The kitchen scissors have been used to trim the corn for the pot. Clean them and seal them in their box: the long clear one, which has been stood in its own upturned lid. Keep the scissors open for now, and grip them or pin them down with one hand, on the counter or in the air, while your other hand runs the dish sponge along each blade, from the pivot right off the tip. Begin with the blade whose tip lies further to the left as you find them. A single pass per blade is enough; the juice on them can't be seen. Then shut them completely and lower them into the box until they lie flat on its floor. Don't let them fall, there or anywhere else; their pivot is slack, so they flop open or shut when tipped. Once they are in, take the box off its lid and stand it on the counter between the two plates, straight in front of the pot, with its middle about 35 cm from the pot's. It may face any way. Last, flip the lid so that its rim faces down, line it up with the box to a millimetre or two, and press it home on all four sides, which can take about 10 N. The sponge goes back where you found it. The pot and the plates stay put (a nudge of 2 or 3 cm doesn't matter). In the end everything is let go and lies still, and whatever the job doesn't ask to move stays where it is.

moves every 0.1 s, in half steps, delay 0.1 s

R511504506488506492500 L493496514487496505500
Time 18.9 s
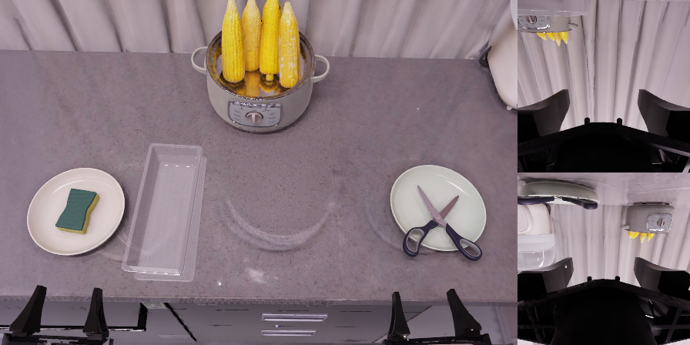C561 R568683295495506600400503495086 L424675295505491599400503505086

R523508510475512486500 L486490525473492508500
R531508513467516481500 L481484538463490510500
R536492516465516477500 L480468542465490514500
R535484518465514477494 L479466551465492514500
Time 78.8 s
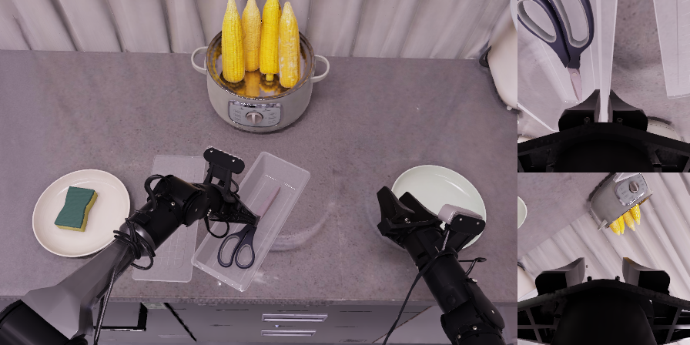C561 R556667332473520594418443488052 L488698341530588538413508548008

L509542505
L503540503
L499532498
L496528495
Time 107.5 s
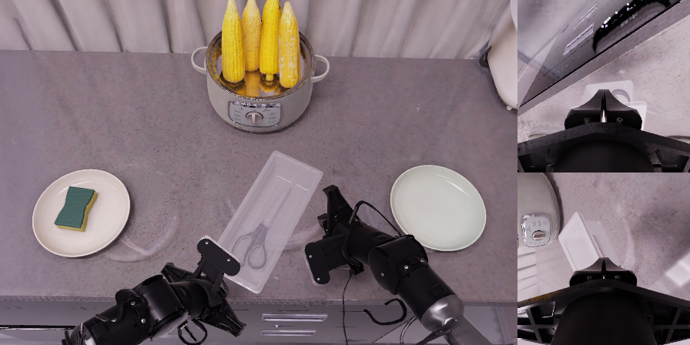C561 R530688331470574560534567434000 L483695296528591531422503562000

L490500502503500507500
L493500503503502507500
L493502505503502507500
L495502504503502507500
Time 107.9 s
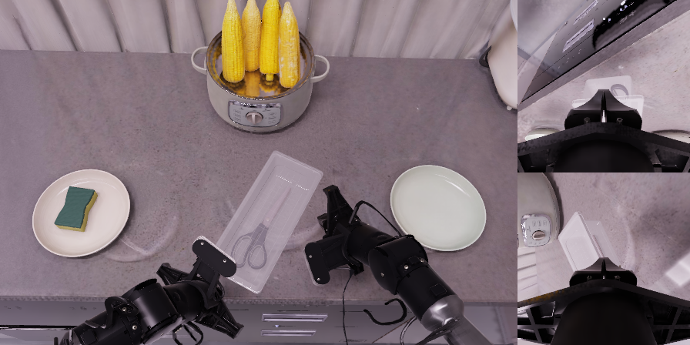C561 R530688331470574560534567434000 L482692296529590532422503562000

L495504504503502507500
L496510506501502508500
L495516509499500509500
L497518508499500509500
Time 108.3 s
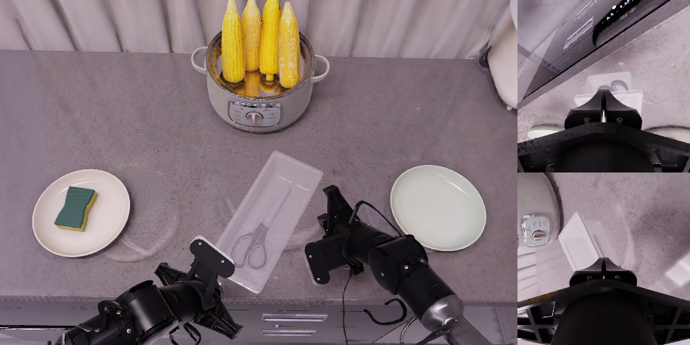C561 R530688331470574560534567434000 L482690296530589533422503563000

L497520508499500509500
L495520509499500509500
L496518506499502509500
L498516505498502507500
L497510503
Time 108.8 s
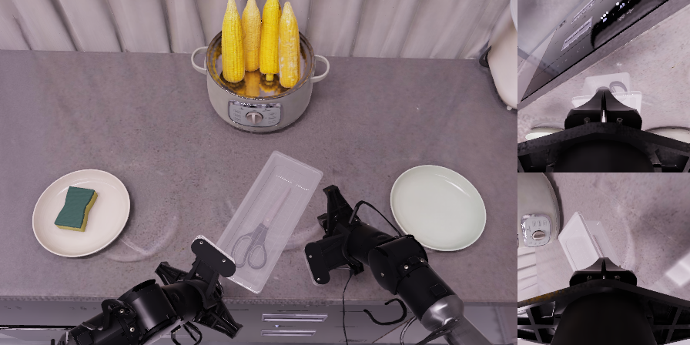C561 R530688331470574560534567434000 L482692296528590533422501563000

L499506503
hold
hold
hold
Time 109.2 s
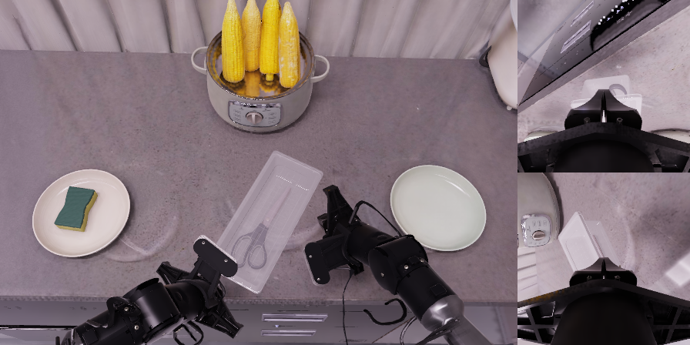C561 R530688331470574560534567434000 L482693296527591533422500563000

hold
hold
R477506518 L516498524505498496500
R453512534500502500500 L534496547508496493500
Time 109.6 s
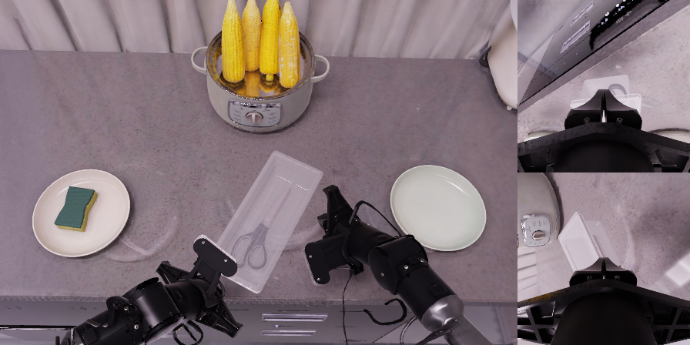C561 R530688332470574560534567434000 L482693297527591533422500563000

R437520547 L547496563512496491500
R430526547498504501500 L553496569515496488500
R452534532 L539510549511498489500
R473538519 L524522527507498491500
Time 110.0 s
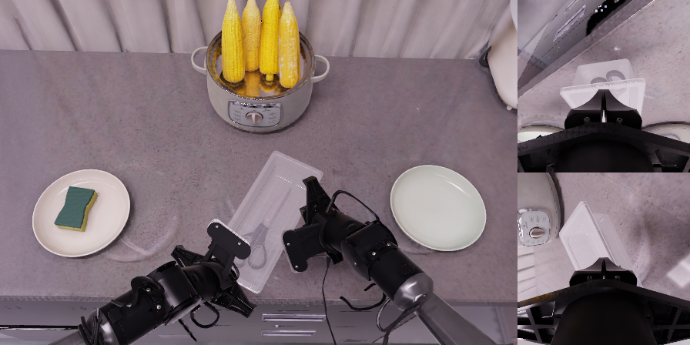C561 R521692338471575560533567433000 L488694306528589537421499562000

R491536504499502498500 L508522510502498495500
R500534494497500497500 L497522499500498500500
R505538485491500495500 L490528491497496503500
R507546480488500492500 L487534488494496507500
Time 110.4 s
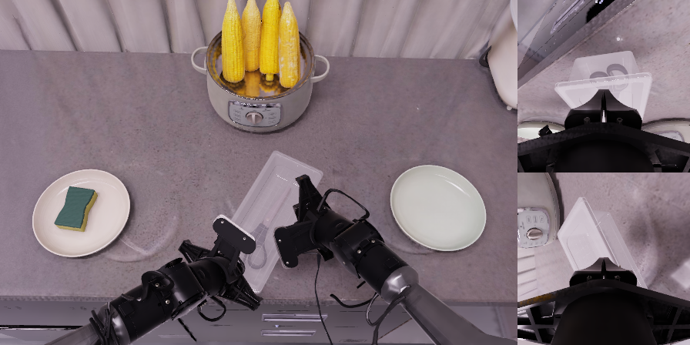C561 R519695340472573562532568434000 L490696308530587539421499561000

R510554477486500491500 L483540485492498507500
R512564471483500490500 L480548482489500511500
R515570468480500487500 L479552478488500513500
R518574465477500485500 L476556477488498513500
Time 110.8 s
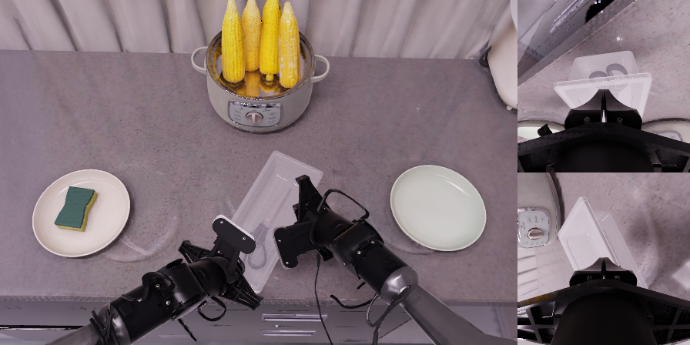C561 R519695340471573562531569434000 L490696309530587540421499561000

R520578464475500486500 L474558478486498514500
R521584461474500484500 L473562476486498514500
R522588459474500482500 L470566473485498517500
R524592458472500483500 L469570471483498517500
R524594456471500481500 L467570472483498517500
R524594456471500481500 L467570472483498517500
R525594456471500481500 L467570472483498517500
R525594456471500481500 L467570472483498517500
R525594456471500481500 L467570472483498517500
R524594456471500481500 L467570472483498517500
R524594456471500481500 L467570472484498519500
R525594456471500481500 L467570472484498519500
R525594456471500481500 L467570472483498517500
R513554473483500490500 L485534484492500507500
R501514491494498496500 L502498499501500497500
R500490506495500498500 L500480517
R497466520497502497500 L498462533500496500500
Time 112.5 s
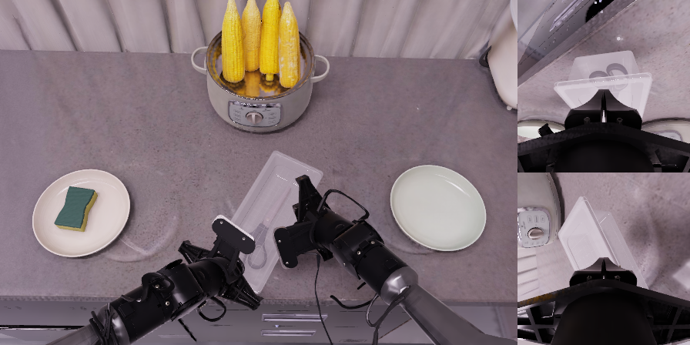C561 R519695340471573562532568434000 L490696309530587540421499561000

R498470550497506499500 L499468556499494498500
R500482571498508501500 L501478568500492496500
R503502578497508499500 L503492572500492496500
R502510581497508499500 L502496575499492496500
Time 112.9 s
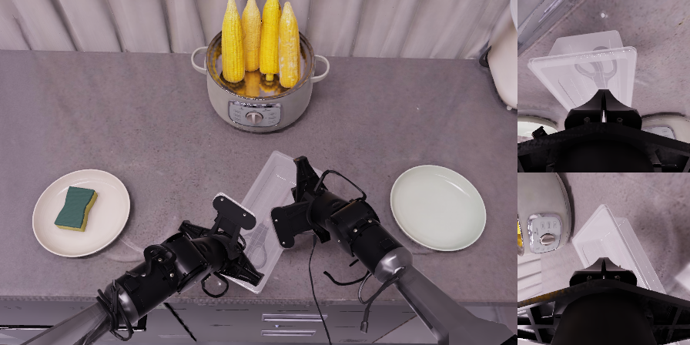C561 R518691349473573563530568433000 L490693319527587541419498558000

R500506582497510499500 L502494575500492496500
R502500581500510500500 L503490572502494493500
R503512551500506500500 L505502545502496493500
R504524522 L506514519502498493500
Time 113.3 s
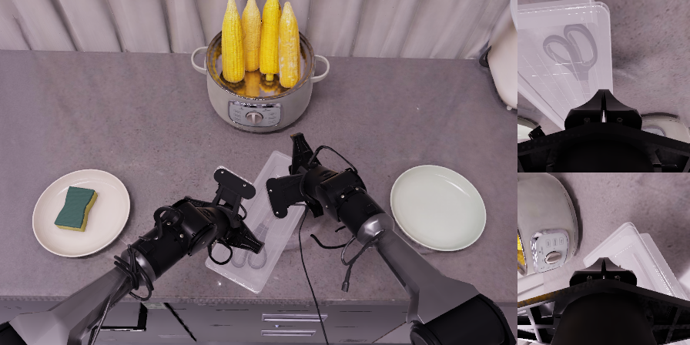C561 R518694363477574563527567431000 L489696332525588541416498555000

R507536495495502498500 L500526496497498499500
R512556482487502494500 L494542485493498503500
R519574471479502491500 L486556475486498508500
R522592463473502487500 L481570469482498509500
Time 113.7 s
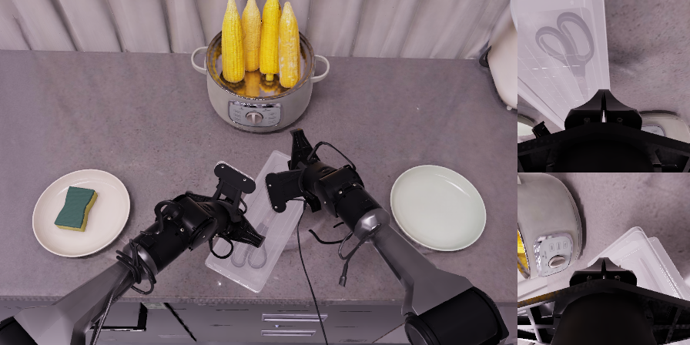C561 R517695365476573564526569432000 L490696334526587542416498555000

R527610455468502485500 L476584462477498513500
R531628447463502482500 L472598457474498517500
R531626447463502482500 L472596457474498517500
R531624447463502482500 L472594457474498517500
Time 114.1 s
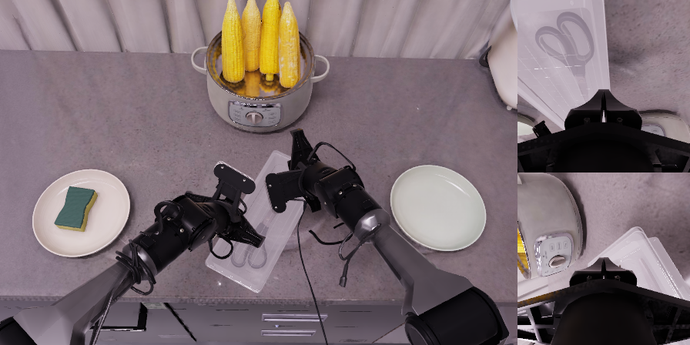C561 R517695365476572565526569433000 L490696334526587543416499555000

R531622447463502482500 L472594457474498517500
R531622447463502482500 L472594457474498517500
R531622447462504481500 L472592457474498517500
R531622447462504481500 L472592457474498517500
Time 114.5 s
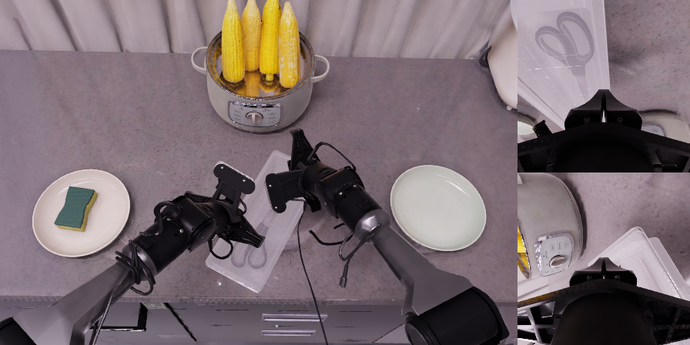C561 R517695365476572565526570433000 L490696334526586543416499555000

R522578463474502489500 L485554474484498508500
R512534482487502494500 L498514490496498500500
R510496487490500496514 L499480492497500499514
R508456493494500496507 L502446495499500498508
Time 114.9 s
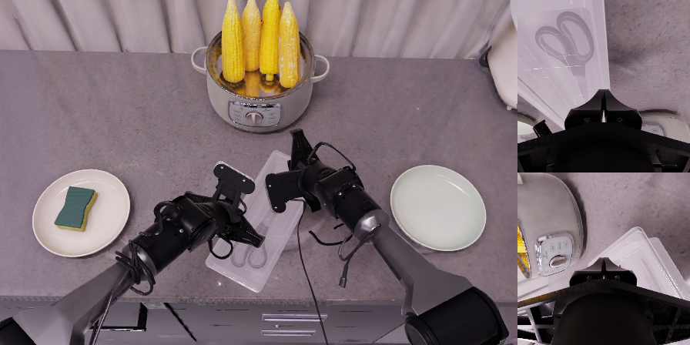C561 R517695366476572565526570433002 L490696334526586543416499554002

R531446479494506496519 L480438487500494496520
R551440471496510500515 L456430481507490491515
R550440474501510502509 L456436481509490490508
R560450467503512501515 L444446479511488489514
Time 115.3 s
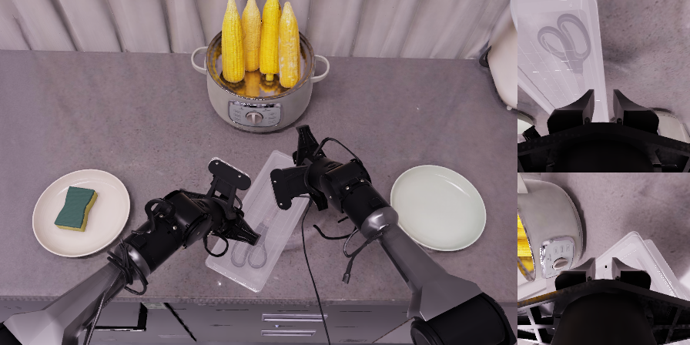C561 R522690364479575563525566430023 L486690333524587542415498553023

R568466460500512500514 L435458476511484489514
R577472455498514501507 L428464477513484489507
R563476464500512500500 L447466485513486489500
R554478468500510500514 L457466489515488488514
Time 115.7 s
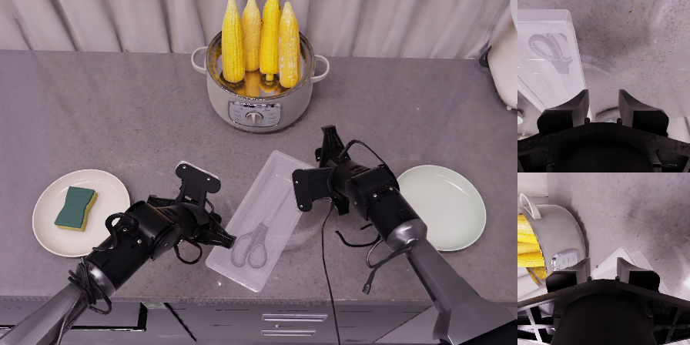C561 R532684359483574565520567429037 L475686330523586547411498546037

R545482472500508500514 L464468491513490489514
R543486472500508500507 L464472491513490490506
R537488474497508499500 L471474492512492491500
R530492477497506499500 L476476494512494491500
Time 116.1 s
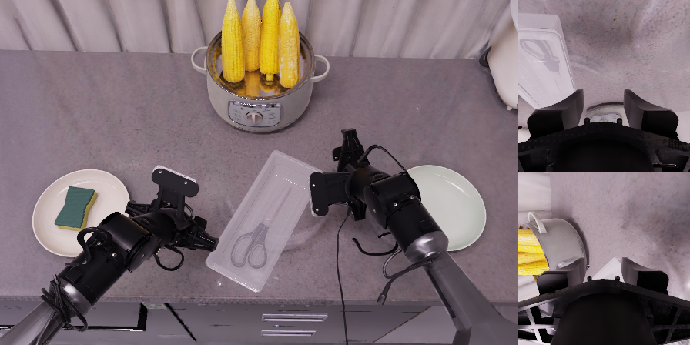C561 R539681356486574566517568428050 L468684328522583551409499541050

R527494481 L481478497510494492500
R523494482498504501500 L486480497510496492500
R521496483 L488482498510496492500
R519496482498504501500 L488482498510496492500
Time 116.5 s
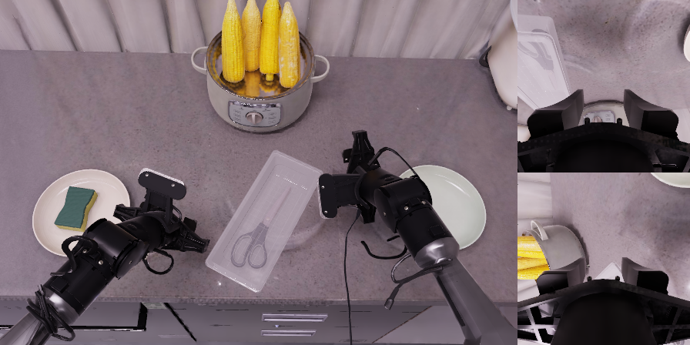C561 R543680354488574567515568428050 L464682327521582553408499539050

R519496482 L488482498508496493500
R513498484 L494482500509498494500
R510500487 L500484500509500494500
R504502490 L502488499507500495500
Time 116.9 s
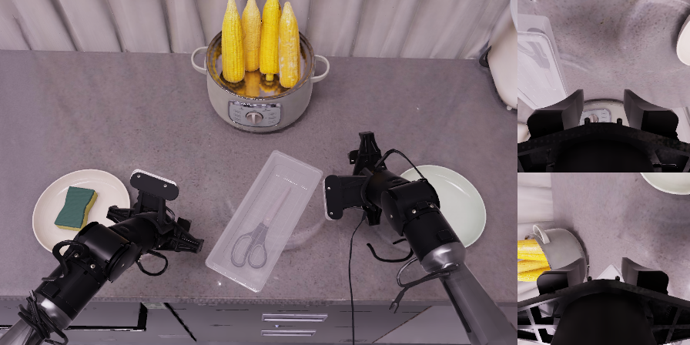C561 R545679353489573567514568428050 L462682327521581555407499537050

R504502490 L503488501507500495500
R503502490 L503488501507500495500
R503502490 L504488500507500495500
R502502493 L504490500507500495500
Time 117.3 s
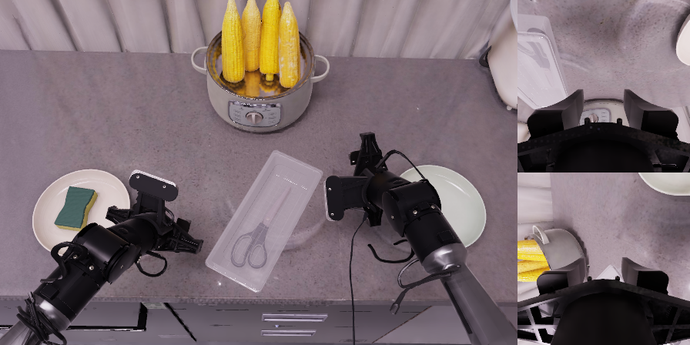C561 R546679352489574567514568428050 L462681326521581555407499537050

R502500495 L503492501
L503496501
hold
hold
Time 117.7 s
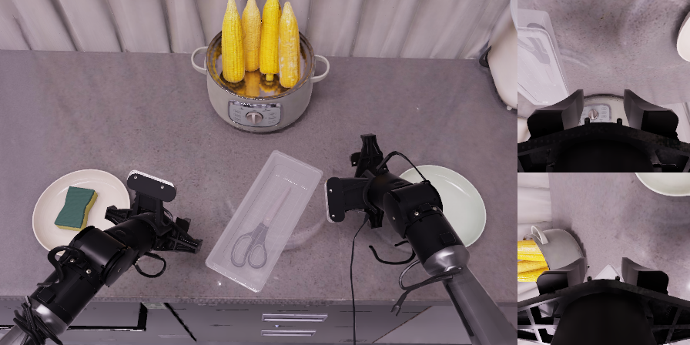C561 R546679351489574566514567427050 L462680327522579557407499537050

hold
hold
hold
hold
